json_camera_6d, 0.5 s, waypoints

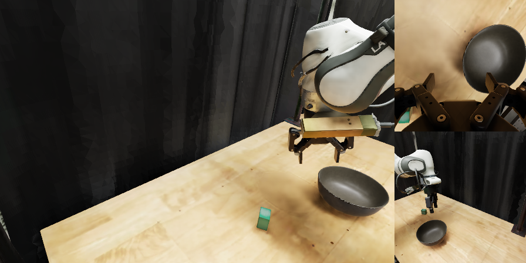R 322 80 637, 19 85 49, 96 -7 -27, 84. Camera 484, 5 -88 -47
{"arm": {"position": [0.322, 0.080, 0.637], "rotation": [0.193, -0.527, 0.828, 0.962, -0.066, -0.266], "gripper": 0.084}}

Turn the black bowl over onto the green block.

{"arm": {"position": [0.331, 0.088, 0.643], "rotation": [0.173, -0.459, 0.871, 0.963, -0.107, -0.247], "gripper": 0.085}}
